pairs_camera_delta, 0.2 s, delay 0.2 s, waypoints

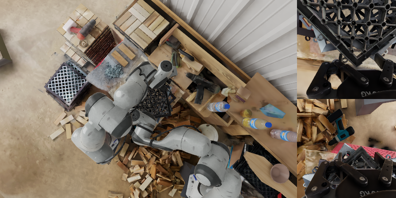R -104 157 1231, -7 21 98, -84 -53 5, 82. L 98 -149 1260, -1 10 100, -85 -53 4, 82. Camera 1282, 0 -9 -100

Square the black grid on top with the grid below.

R: position x=+41 y=+21 z=-2 rotation rx=+4.4 ry=+0.3 rz=-13.6 grip=-1 | L: position x=-42 y=-19 z=+1 rotation rx=+0.1 ry=-1.3 rz=-13.5
